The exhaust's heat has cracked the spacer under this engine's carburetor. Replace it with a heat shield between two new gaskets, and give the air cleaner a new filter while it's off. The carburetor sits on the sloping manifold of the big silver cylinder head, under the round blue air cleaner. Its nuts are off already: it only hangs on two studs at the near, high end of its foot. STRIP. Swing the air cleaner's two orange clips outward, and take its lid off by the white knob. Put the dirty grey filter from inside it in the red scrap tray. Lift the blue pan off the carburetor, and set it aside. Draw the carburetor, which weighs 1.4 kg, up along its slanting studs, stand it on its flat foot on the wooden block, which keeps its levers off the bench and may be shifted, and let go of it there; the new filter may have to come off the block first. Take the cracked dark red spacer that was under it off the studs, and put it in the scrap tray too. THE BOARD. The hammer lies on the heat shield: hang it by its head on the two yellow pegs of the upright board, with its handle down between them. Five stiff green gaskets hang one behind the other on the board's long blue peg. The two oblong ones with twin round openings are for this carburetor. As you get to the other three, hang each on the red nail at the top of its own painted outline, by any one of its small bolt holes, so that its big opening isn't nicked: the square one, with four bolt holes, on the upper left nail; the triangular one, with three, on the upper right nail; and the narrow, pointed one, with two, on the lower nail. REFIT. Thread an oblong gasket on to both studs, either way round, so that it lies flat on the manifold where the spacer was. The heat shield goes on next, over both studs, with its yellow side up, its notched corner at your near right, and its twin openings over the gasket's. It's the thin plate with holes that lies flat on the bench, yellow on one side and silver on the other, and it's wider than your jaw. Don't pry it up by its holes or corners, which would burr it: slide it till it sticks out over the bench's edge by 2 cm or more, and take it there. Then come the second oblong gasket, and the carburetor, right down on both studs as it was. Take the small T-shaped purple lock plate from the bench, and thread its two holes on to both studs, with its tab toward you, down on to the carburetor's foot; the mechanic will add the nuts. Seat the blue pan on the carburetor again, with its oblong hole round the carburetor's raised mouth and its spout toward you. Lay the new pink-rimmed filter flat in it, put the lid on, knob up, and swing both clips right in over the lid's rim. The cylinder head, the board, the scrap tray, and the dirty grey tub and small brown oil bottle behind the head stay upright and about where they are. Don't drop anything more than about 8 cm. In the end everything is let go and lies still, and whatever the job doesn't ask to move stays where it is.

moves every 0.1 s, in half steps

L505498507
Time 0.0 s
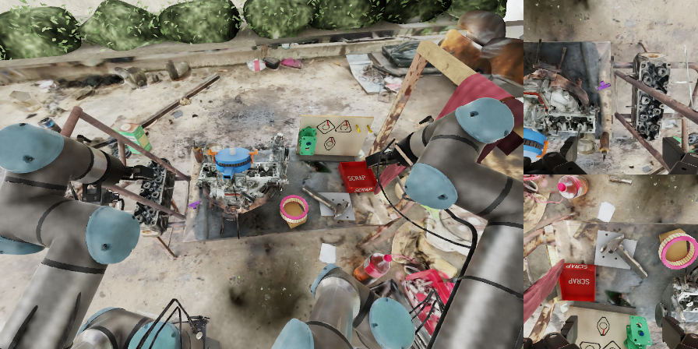C550 R589628364496588548401500490088 L409625350497587549400500494088

L523492528496502498500
L550484561490504497500
L585476599486506495500
L623474636480508494500
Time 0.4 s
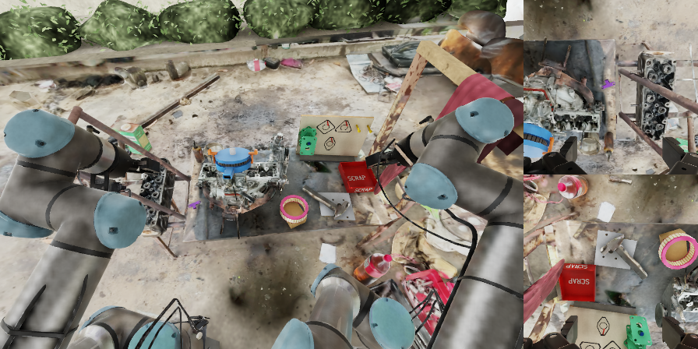C550 R589628364496588548401500490088 L414623356498588547400501495088

L660480670475510492500
L698494694471512491500
L664500656476510494500
L687518663474510496500
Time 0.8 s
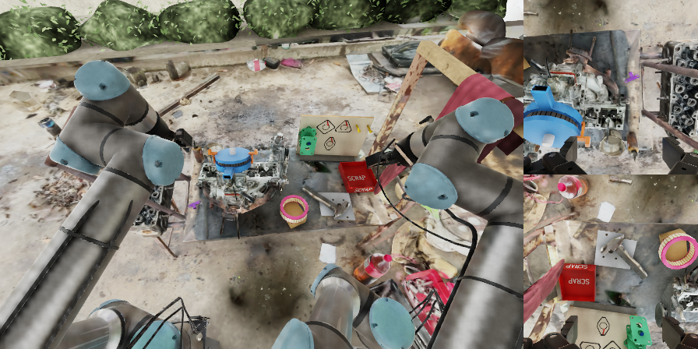C550 R589628364496588548401500490088 L434622377503593537400504499088

L711538665472510497500
L672536629478508498500
L698554634476508498500
L711572629474508499500
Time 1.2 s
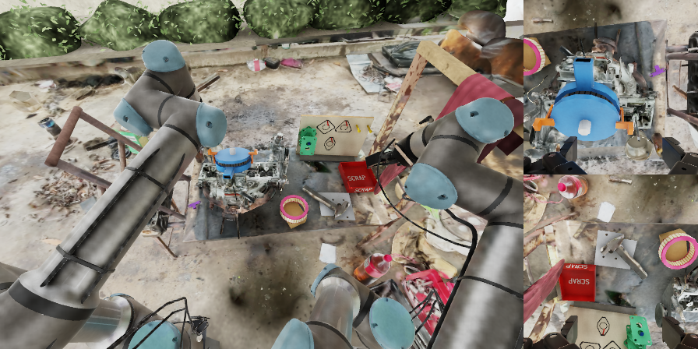C550 R589628364496588548401500490088 L456626394505596527400505502088

L669562601480506500500
L680574596480506500500
L675580583480506500500
L664580572482504500500
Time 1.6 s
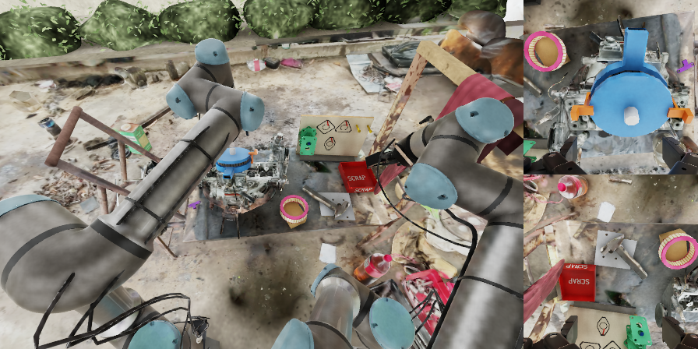C550 R589628364496588548401500490088 L478634406506598518400505504088

L635568555486504501500
L593548537490502501500
L556530522494502501500
L531516511
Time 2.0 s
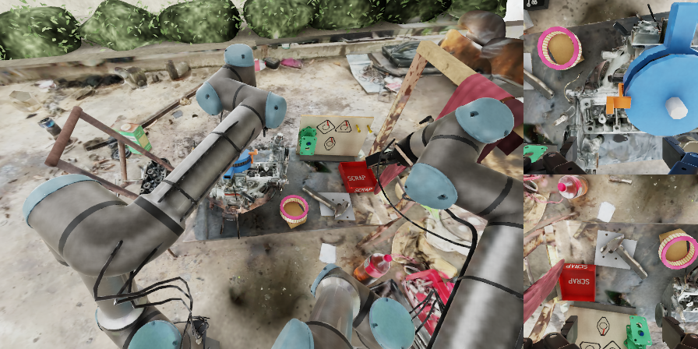C550 R589628364496588548401500490088 L490641411506599514400505505088

L516508506
L508504503
L504502500
hold
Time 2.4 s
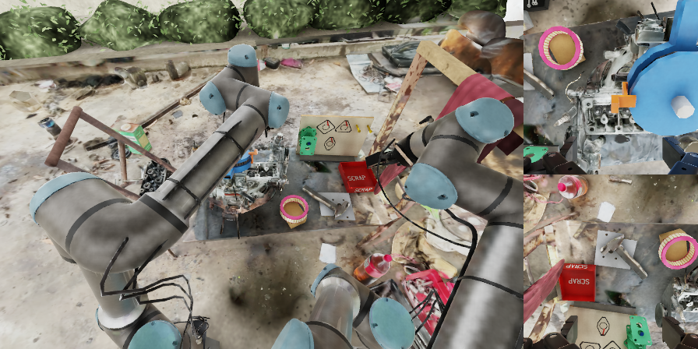C550 R589628364496588548401500490088 L492642412506599513400505505088

hold
hold
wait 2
L500502498500500500484
L500504498500500500484
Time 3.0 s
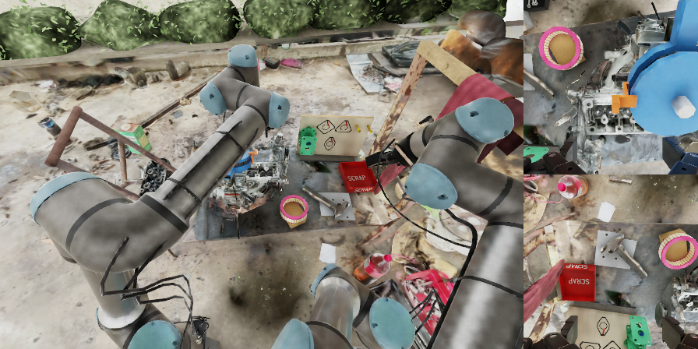C550 R589628364496588548401500490088 L492642412506599513400505505088

L501508494500500500460
L501510492500500500460
L501512490500500500460
L501514490500500500460
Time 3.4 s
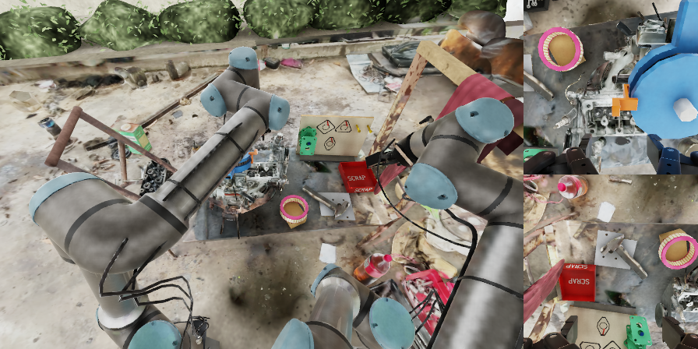C550 R589628364496588548401500490088 L492643411505599513400505505054

L501516490500500500460
L501516488500500500460
L501518488500500500460
L501518488500500500467
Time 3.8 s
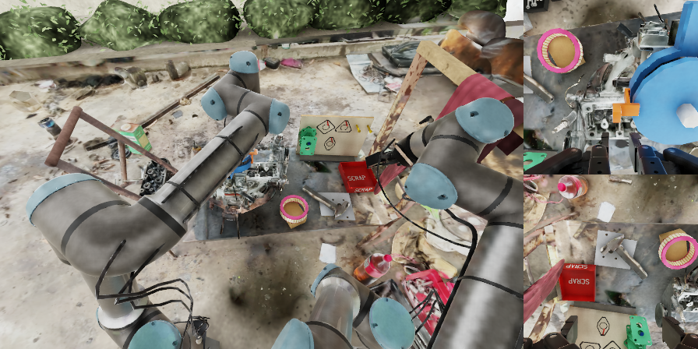C550 R589628364496588548401500490088 L492646410505599512400505505018

L503522486500500500476
L508526485502500500489
L505520488
L509520489
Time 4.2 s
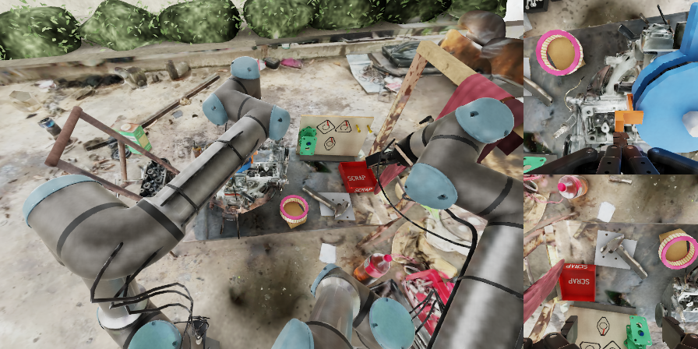C550 R589628364496588548401500490088 L493648408505599513400505505000

L513518491
L513516491
L515514491
L517514492
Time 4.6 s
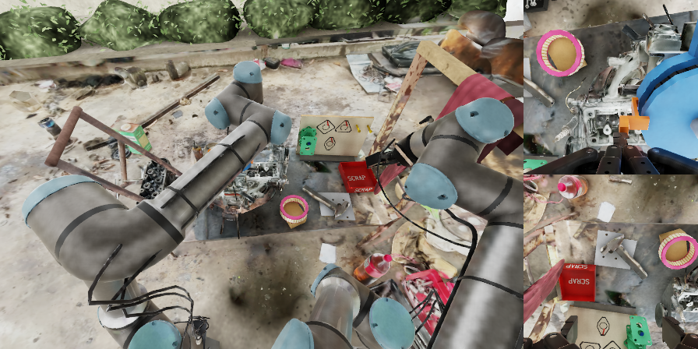C550 R589628364496588548401500490088 L495650407505599513400505505000

L517512492
L515512493
L513510493
L511510495
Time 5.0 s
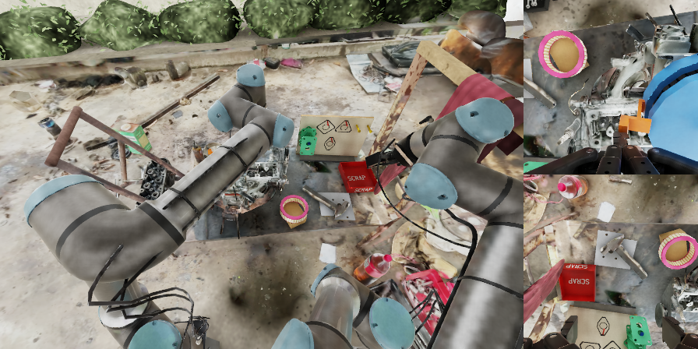C550 R589628364496588548401500490088 L497652406505599513400505505000

L509510495
L509510495
L509510495
L507510495
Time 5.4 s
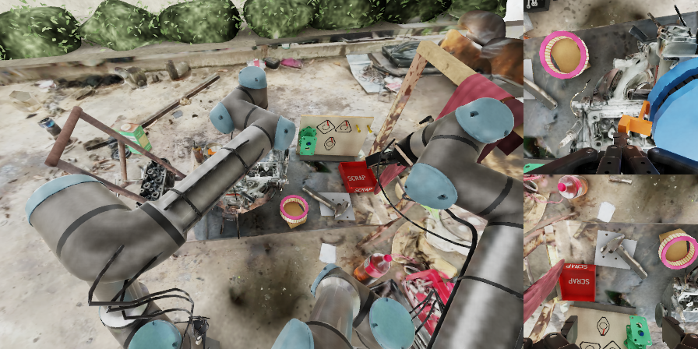C550 R589628364496588548401500490088 L498653406505599513400505505000

L504508496
L504506496
L502504498
L504504498
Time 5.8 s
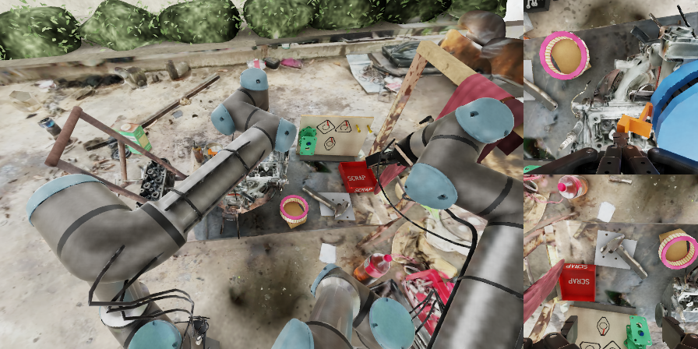C550 R589628364496588548401500490088 L499654405505599513400505505000

L504504496
L504506496
L504506496
L502506496
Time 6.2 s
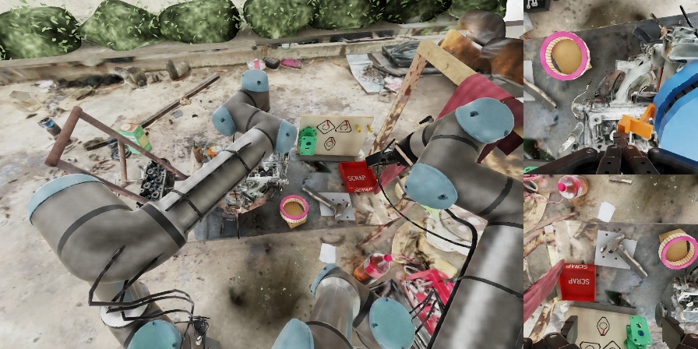C550 R589628364496588548401500490088 L499655405505599513400505505000

L502504498
L502504498
L502504498
L502504496
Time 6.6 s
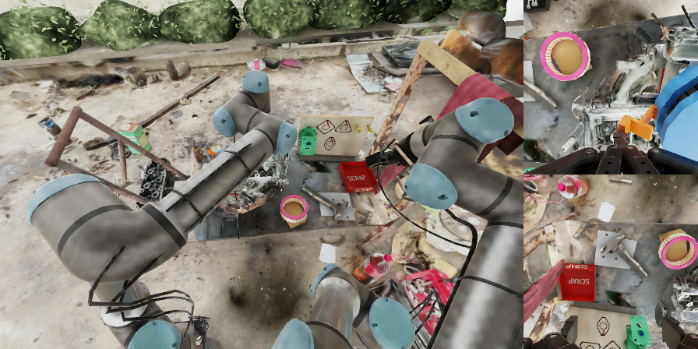C550 R589628364496588548401500490088 L500656405505599513400505505000

L502504498
hold
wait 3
L498490502
L495482506
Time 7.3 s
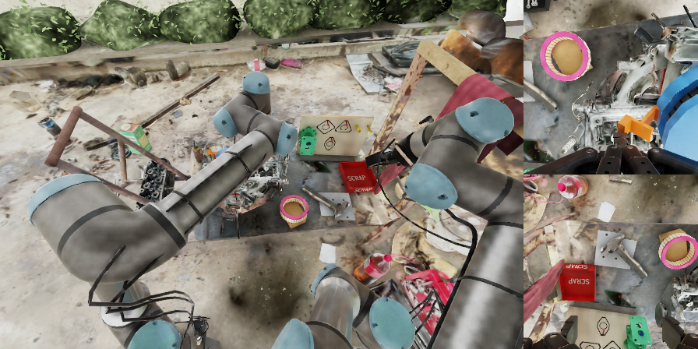C550 R589628364496588548401500490088 L500656405505599513400505505000

L493472511
L489462515
L486464517
L484464519
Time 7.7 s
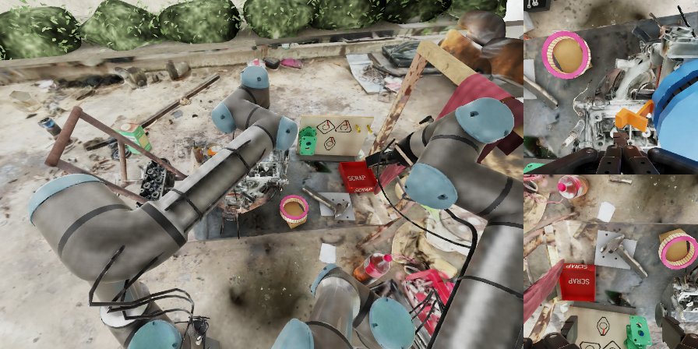C550 R589628364496588548401500490088 L499652406505599513400505506000

L482464518
L482466518
L482466518
L480468516
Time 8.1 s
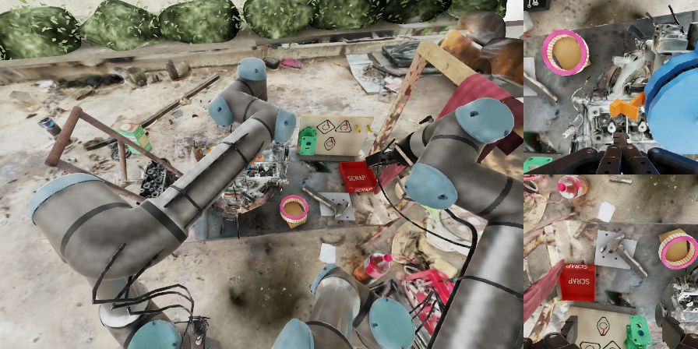C550 R589628364496588548401500490088 L497648408505599513400505506000

L485476513
L489484509
L493492505
L496496504
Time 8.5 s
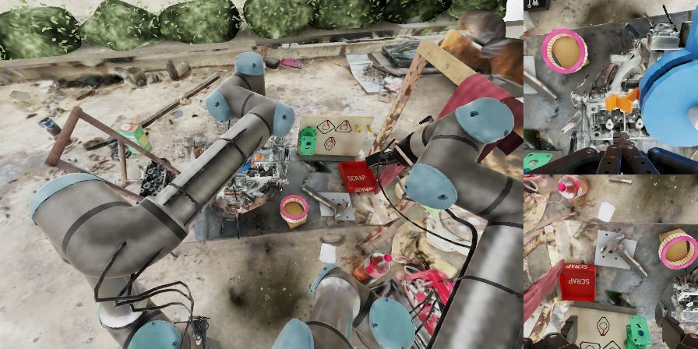C550 R589628364496588548401500490088 L496645409505599513400505506000

L498498504
hold
hold
hold
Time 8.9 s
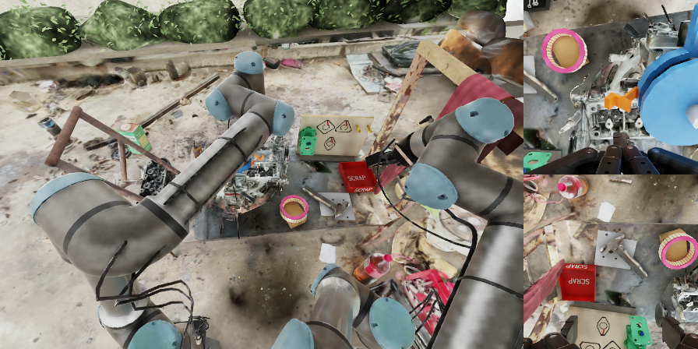C550 R589628364496588548401500490088 L496645409505599513400505505000

L441504510
L309506526
L182510524
L209506518
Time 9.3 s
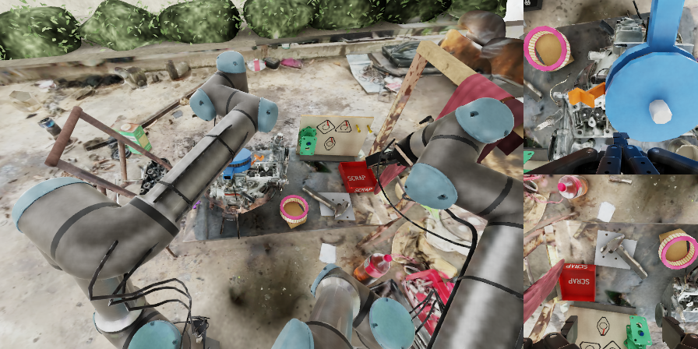C550 R589628364496588548401500490088 L478646412505599513400504505000

L278504509
L310504496
L376504492
L414502494
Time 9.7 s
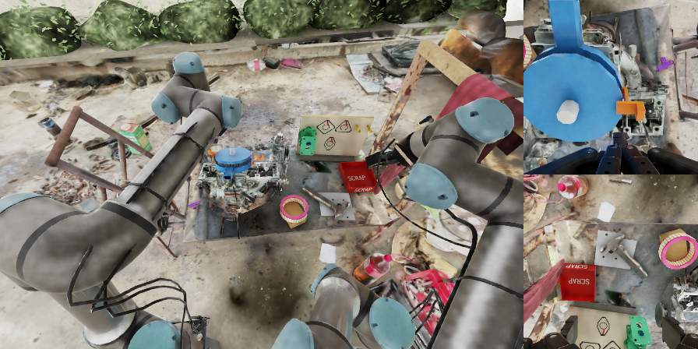C550 R589628364496588548401500490088 L453646413505599513400505505000

L450500493
L476500496
L488498497
L496498498
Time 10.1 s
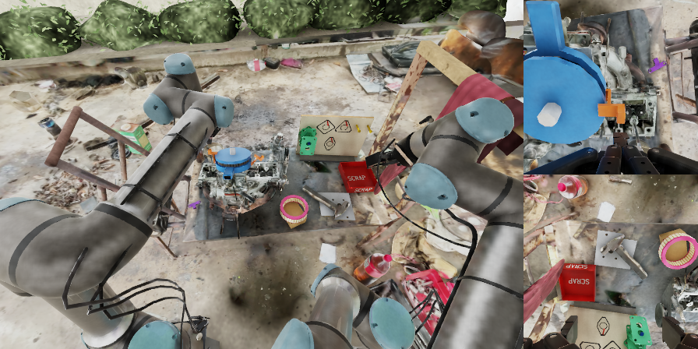C550 R589628364496588548401500490088 L448647412505599513400505505000

hold
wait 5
L500510498
L501518494
L497528492498502498500
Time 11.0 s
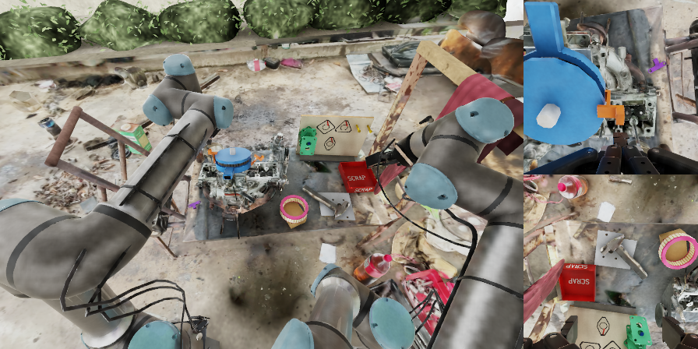C550 R589628364496588548401500490088 L448647412505599513400505505000

L495532489
L493530489
L487528491
L485526490
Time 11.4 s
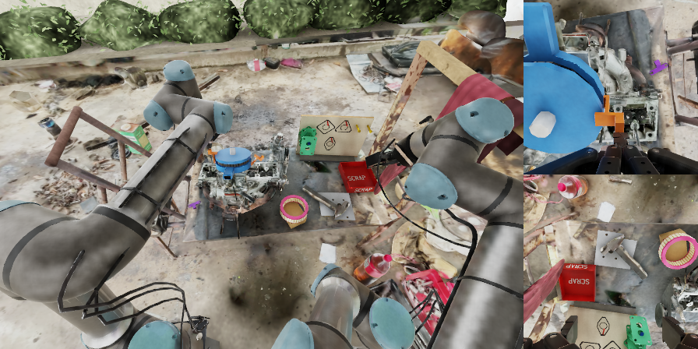C550 R589628364496588548401500490088 L448651411506599513400506506000

L483522492
L482520494
L480518494
L480518494
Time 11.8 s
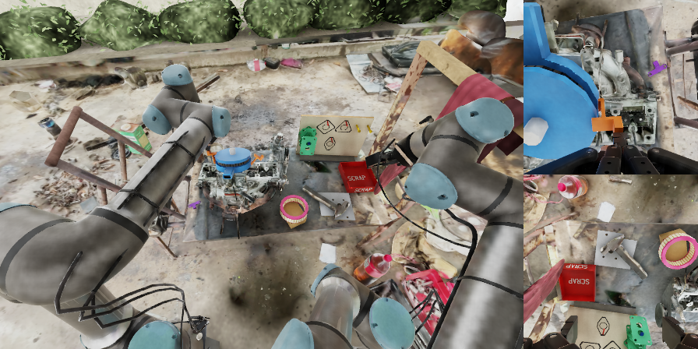C550 R589628364496588548401500490088 L446653410506599513400506506000

L482516494
L484514496
L484514496
L486512497
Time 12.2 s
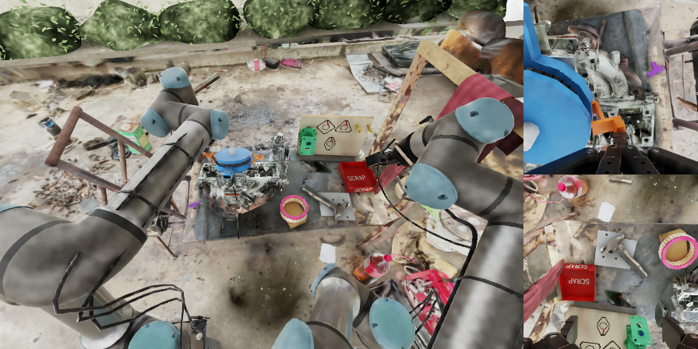C550 R589628364496588548401500490088 L444655409506599513400506506000

L488512497
L488510497
L490510497
L490508497
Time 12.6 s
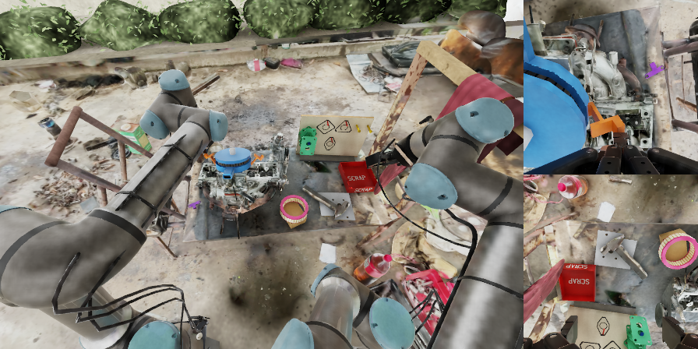C550 R589628364496588548401500490088 L443656409506599513400506506000

L492508497
L492508497
L492508497
L492508497
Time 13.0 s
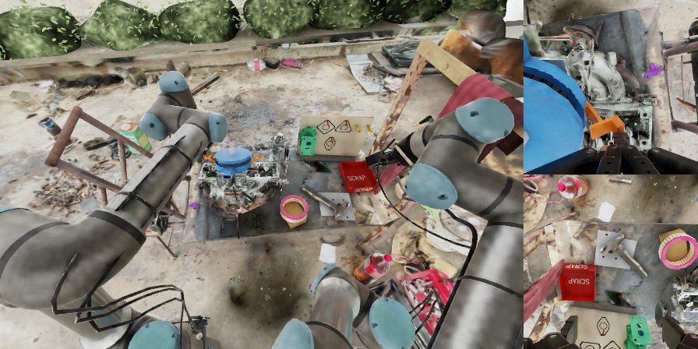C550 R589628364496588548401500490088 L442657409506599513400506506000

L494506497
L494506497
L494506497
L494506497
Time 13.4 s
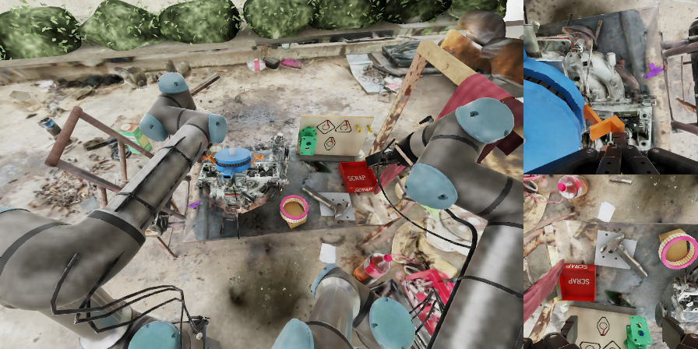C550 R589628364496588548401500490088 L442658408506599513400506506000

L494508497
L494508497
L494508497
L494506497
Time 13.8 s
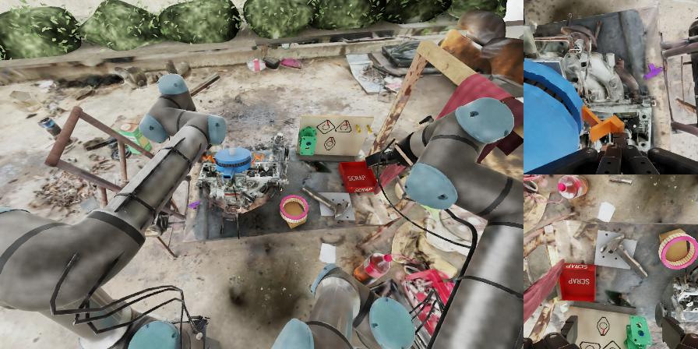C550 R589628364496588548401500490088 L442659408506599513400506506000

L494504497
L496502498
L496502500
hold
hold
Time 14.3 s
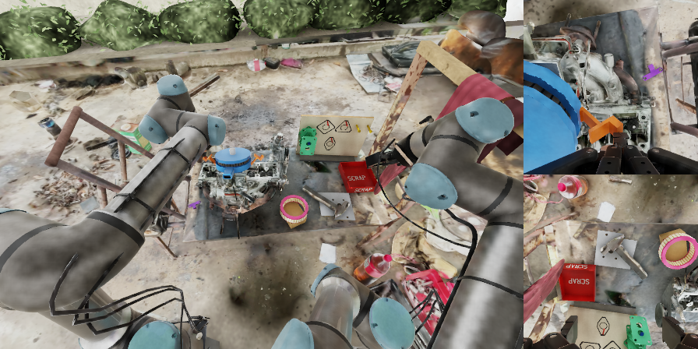C550 R589628364496588548401500490088 L441659408506599512400506506000

L500490504
L501482506
L507472511500500500517
L509464515500500500517
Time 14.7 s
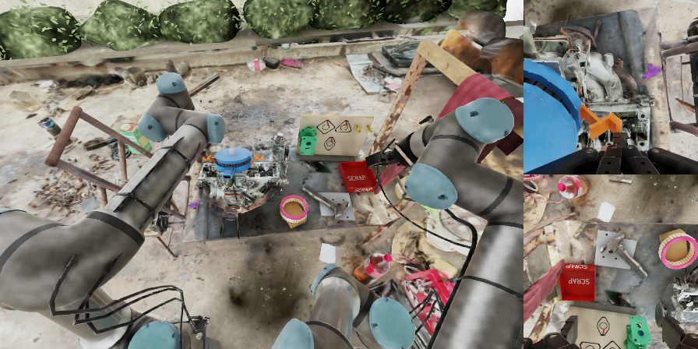C550 R589628364496588548401500490088 L441657408507599513400506506000

L511466515500500500517
L515462515500500500536
L517462516500500500525
L519464516500500500519
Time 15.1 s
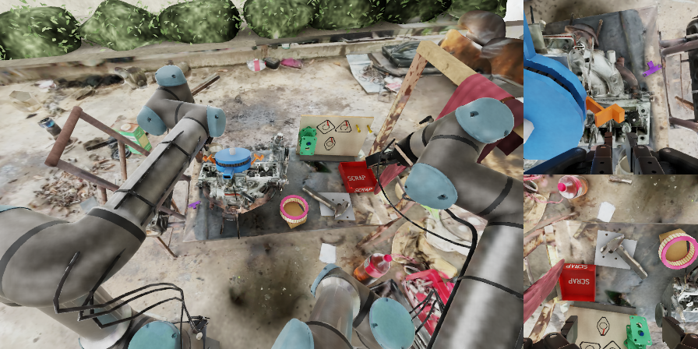C550 R589628364496588548401500490088 L442653410507599513400506506017

L519464516500500502527
L519466514500500502516
L515474511500500502508
L511482507500502500508
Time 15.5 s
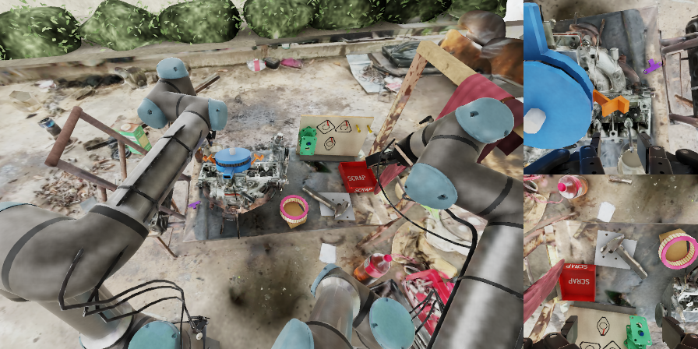C550 R589628364496588548401500490088 L444649412506599513400505506043

L508490505
L506496503
L506498503
L504500502
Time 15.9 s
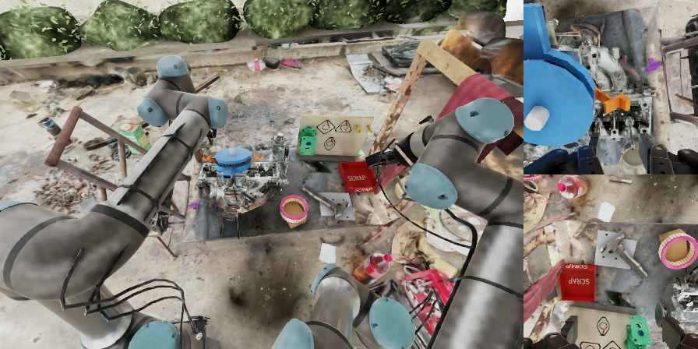C550 R589628364496588548401500490088 L444648412506599513400506507044

hold
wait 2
L506500501498500500500
L516498504492500501500
L529496507484500500500
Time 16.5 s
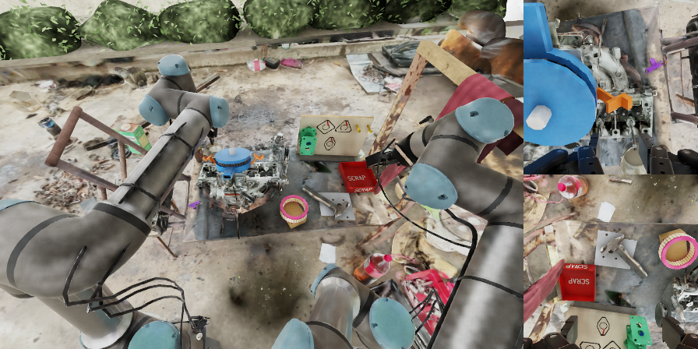C550 R589628364496588548401500490088 L445648412506599512400506507044

L547494509474502501500
L563494510464502501500
L578492507456504502500
L586492500451504503500
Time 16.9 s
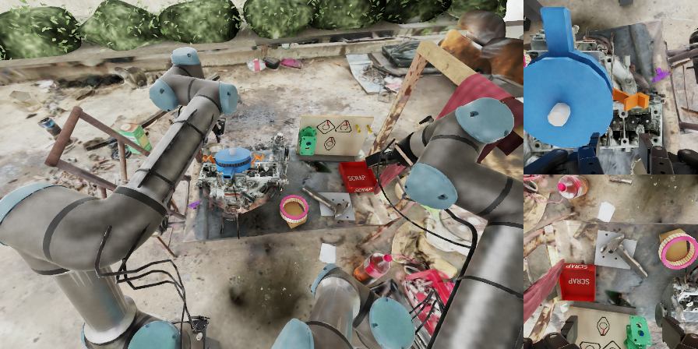C550 R589628364496588548401500490088 L452647414506600498400506507044

L589492493447504503500
L588494484447502505500
L583494476449502505500
L573496473453500506500
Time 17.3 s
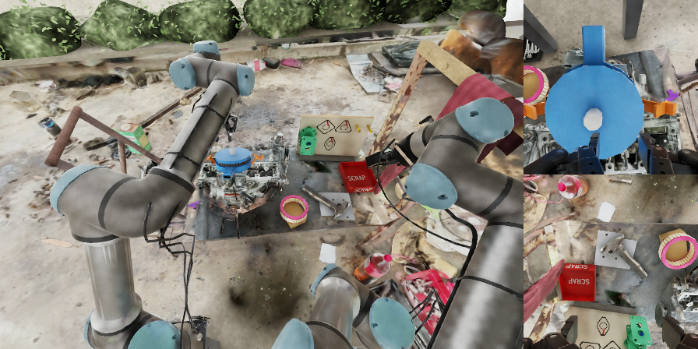C550 R589628364496588548401500490088 L463646412504597476400506507044

L559496472459500504500
L543498476470500503500
L528498483480500502500
L515500489488500501500
